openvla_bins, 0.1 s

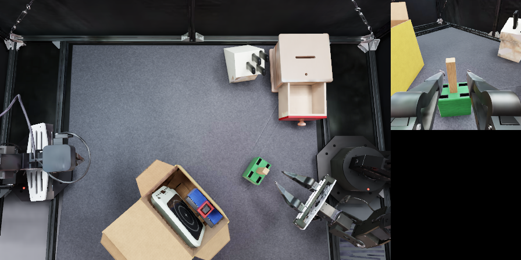R 228 129 704, -78 -56 27, 61 -77 17, 30. L -270 70 625, 44 9 89, -10 -98 15, 0. Camera 857, 0 -14 -99

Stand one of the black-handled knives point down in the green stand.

130 123 126 121 124 140 143 128 128 128 128 128 128 0
